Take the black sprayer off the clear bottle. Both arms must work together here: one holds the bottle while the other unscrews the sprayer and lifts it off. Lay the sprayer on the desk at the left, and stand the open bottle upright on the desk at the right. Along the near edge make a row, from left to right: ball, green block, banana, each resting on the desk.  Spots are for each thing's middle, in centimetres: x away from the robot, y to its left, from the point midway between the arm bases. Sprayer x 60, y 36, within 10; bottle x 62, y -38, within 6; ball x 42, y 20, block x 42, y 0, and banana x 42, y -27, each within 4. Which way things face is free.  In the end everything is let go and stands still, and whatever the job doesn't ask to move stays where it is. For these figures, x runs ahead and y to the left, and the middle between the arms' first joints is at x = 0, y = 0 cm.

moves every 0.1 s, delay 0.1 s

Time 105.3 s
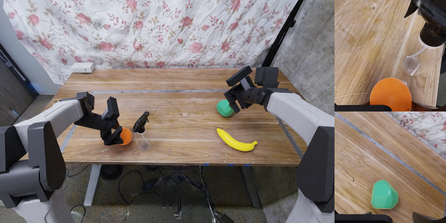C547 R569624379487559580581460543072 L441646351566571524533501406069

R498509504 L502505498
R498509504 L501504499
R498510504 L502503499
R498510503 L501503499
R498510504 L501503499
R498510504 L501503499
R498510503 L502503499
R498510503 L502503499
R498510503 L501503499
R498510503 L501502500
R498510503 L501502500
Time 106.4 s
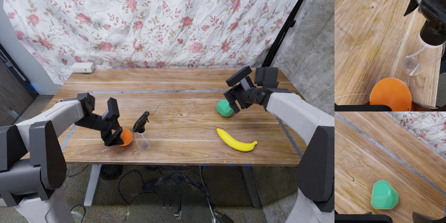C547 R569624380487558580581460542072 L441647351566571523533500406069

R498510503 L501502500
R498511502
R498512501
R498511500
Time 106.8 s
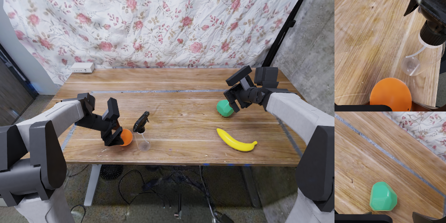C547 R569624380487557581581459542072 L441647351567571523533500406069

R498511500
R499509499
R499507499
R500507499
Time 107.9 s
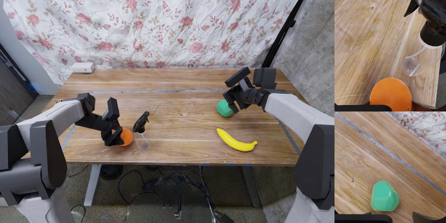C547 R569626380487559580581460543072 L441647351567571523533499405069

hold
hold
hold
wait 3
R497506503500499500500 L499501499500499501514
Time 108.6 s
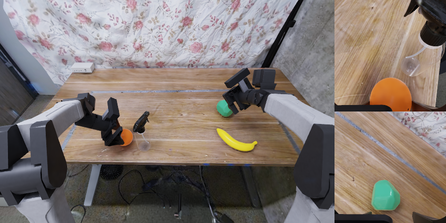C547 R569627380487559580581461543072 L441647351567571523533499405069

R495512506 L499501499500500501506
R493526510499499500500 L499501499500500501506
R492537512497500500500
R491535519499501500500 L496491500502499501500
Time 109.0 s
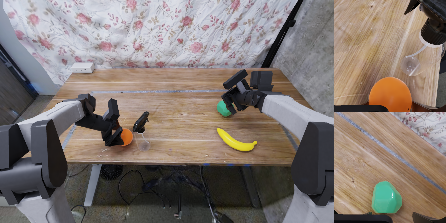C547 R567632383486560579581461544072 L441648350567571522533498405073

R492527526501501500500 L493482500503499501500
R494514529504501499500 L488472498504499501500
R496502531506501499500 L484462495504498500500
R496494524506501500500 L481450494504495500500
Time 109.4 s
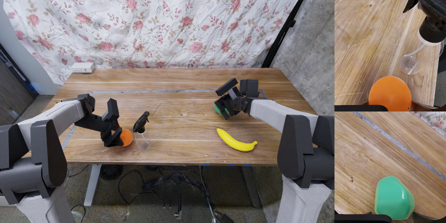C547 R565645388486563577581462545072 L439647349567571521533497406073

R498490519505500500500 L481440493505493499500
R499490513504500500500 L487442493505493499500
R500489509504500500500 L490441492505491498500
R501489505 L493442490503489497500
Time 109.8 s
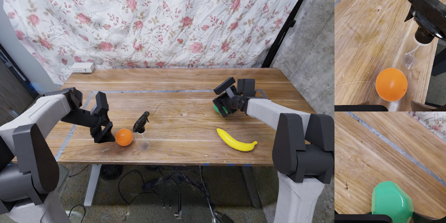C547 R564644391486561578581461544072 L433635348565571527539500408073

R501489503 L494443489502488497500
R501489503 L493444490503487497500
R501490503 L493449491503488498500
R501490503 L494455491502489499500
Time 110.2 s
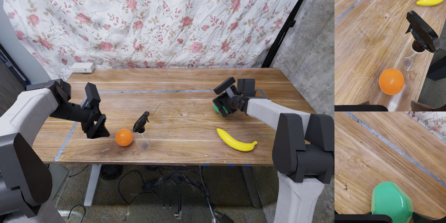C547 R564644391486561578581461544072 L431624346563570534548499412073

R501490503 L495461492502491499500
R501490503 L497469493502493500500
R501490503 L497471493502493500500
R501490502 L497472494503494500500
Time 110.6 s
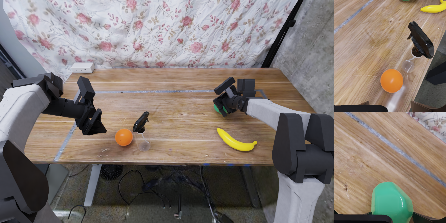C547 R564644391486561578581461544072 L430619345561570536553497415073

R501491502 L496470495504494500500
R501491502 L496472495505495500500
R501491502 L499477497504496500500
R501491501 L501482498504498500500
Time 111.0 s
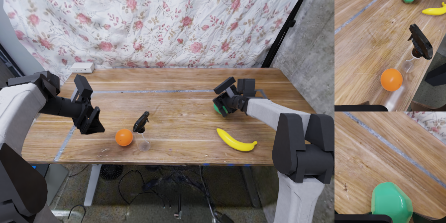C547 R564644391486560579581461544072 L429617344560570538556497417073

R501492501 L502486499503499499500
R501492501 L502486499503499499500
R501492501 L502486499503499499500
R501492501 L502485499504499499500
R501492501 L502486499503499499500
R501492501 L502486499503499499500
R501492501 L502485499503499499500
R501492501 L502485499503499499500
R501492501 L502485499504499499500
R501492501 L502485500504499500500
R500492501 L502486500504499500500
R500492501 L502486500504499499500
R500492501 L502485500504499499500
R500492501 L502485500504499500500
R502488495500499500500 L502486500504499500500
R503485489 L502485500504499499500
R505478478 L502485500504499499500
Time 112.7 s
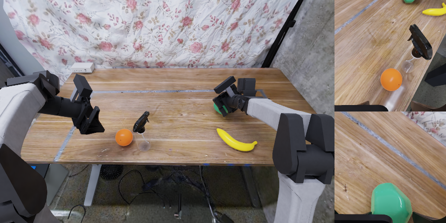C547 R564641391486559580581460543072 L429617344560570538556497417073

R506477467499497500500 L502486500504499500500
R507472461499494500500 L502485500504499499500
R506467460499491499500 L502486500504499499500
R501480477499490499500 L502486500504499500500
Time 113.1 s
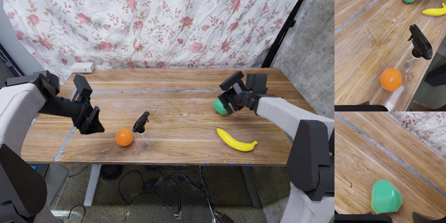C547 R567627382485555582580458543072 L429617344560570538556497417073

R495496492497490499500 L502485500504499500500
R493515498495492499500 L502485500504499500500
R493523501493494500500 L502486500504499499500
R494526504494496500500 L502485500504499499500
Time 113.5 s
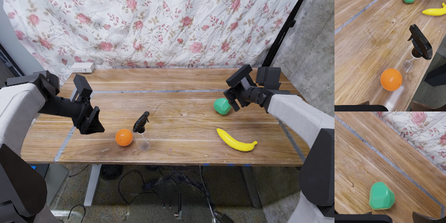C547 R567620381481552583577455545072 L429617344560570538556497417073

R494526507494498500500 L502486500504499500500
R494525508495498499500 L502485500504499500500
R493523508496498499500 L502485500504499499500
R495519504496498499500 L501485500504499500500
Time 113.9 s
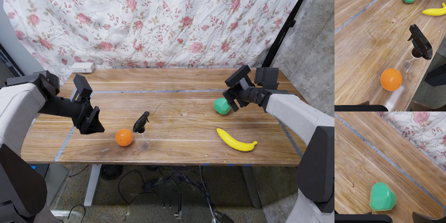C547 R566622382480553583577456546072 L429617344560570538556497417073

R497517500496498500500 L502486500504499500500
R499516500496499500500 L502486500504499499500
R499516500496499499500 L502486500504499499500
R499516500496499500500 L502485500504499500500
R499517500496499500500 L502485500504499500500
R499516500496499500500 L502485500504499500500
R499516500496499499500 L502485500504499499500
R499516500496499500500 L502486500504499499500
R499516500496499500500 L502486500504499500500
R499516500496499500500 L502486500504499500500
R499516500496499499500 L502486500504499500500
R499516500496499500500 L501486500504499500500
R499516500496499500500 L501486500504499500500
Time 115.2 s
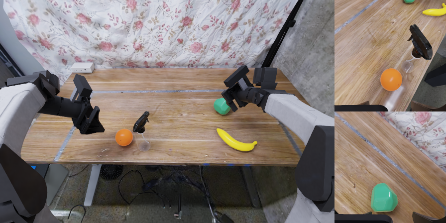C547 R566622382480553583577456547072 L429617344560570538557496418073

R499516500496499500500 L501487500504499500500
R499516500496499499500 L501489501503500500500
R499516500496499500500 L502490501503500500500
R499515500496499499500 L501490501503500500500
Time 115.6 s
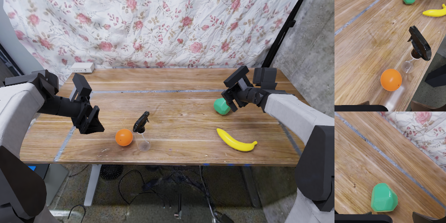C547 R566623382480553582577456547072 L429616344560570539557497418073

R499513500497499499500 L501490501503500500500
R499511500497499499500 L501490501503500500500
R499511500497499500500 L501490501503500500500
R499511500497499500500 L501490501503500500500
R499511500497499500500 L501490501503500500500
R499511500497499500500 L501491500
